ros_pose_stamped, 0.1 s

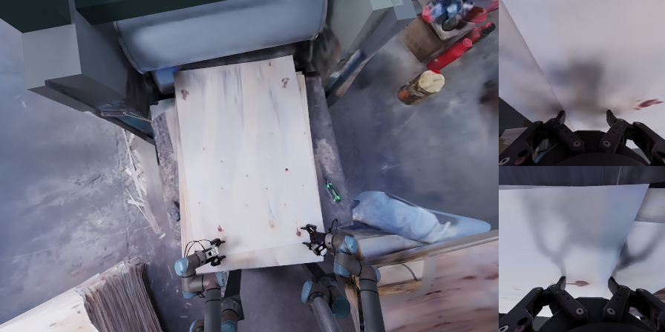R 401 -229 114, 10 64 -76, -99 10 -5, 88. L 424 268 114, -8 -64 -76, 98 -18 5, 88. Camera 778 36 1390, 10 -2 -99, -21 -98 0
right_pose: {position: {x: 0.4008, y: -0.2289, z: 0.1140}, orientation: {x: -0.636, y: 0.691, z: 0.213, w: 0.270}}
right_gripper: {position: 0.0876}
left_pose: {position: {x: 0.4236, y: 0.2682, z: 0.1142}, orientation: {x: 0.726, y: 0.595, z: -0.248, w: 0.238}}
left_gripper: {position: 0.0876}

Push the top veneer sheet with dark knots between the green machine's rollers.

right_pose: {position: {x: 0.4198, y: -0.2339, z: 0.1139}, orientation: {x: -0.640, y: 0.687, z: 0.216, w: 0.268}}
left_pose: {position: {x: 0.4393, y: 0.2620, z: 0.1132}, orientation: {x: 0.725, y: 0.597, z: -0.247, w: 0.238}}
